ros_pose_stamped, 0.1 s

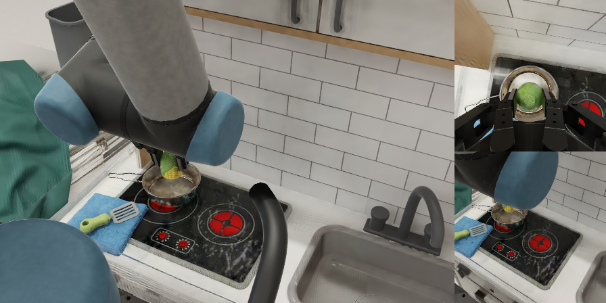R 394 118 77, 26 3 -97, 11 -99 0, 31. Camera -151 -222 581, 73 32 -61, 40 -92 0
pose: {position: {x: 0.3941, y: 0.1183, z: 0.0772}, orientation: {x: -0.990, y: -0.055, z: -0.131, w: 0.005}}
gripper: {position: 0.0314}

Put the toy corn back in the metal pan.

pose: {position: {x: 0.3936, y: 0.1188, z: 0.0602}, orientation: {x: -0.990, y: -0.055, z: -0.129, w: 0.005}}
gripper: {position: 0.0000}
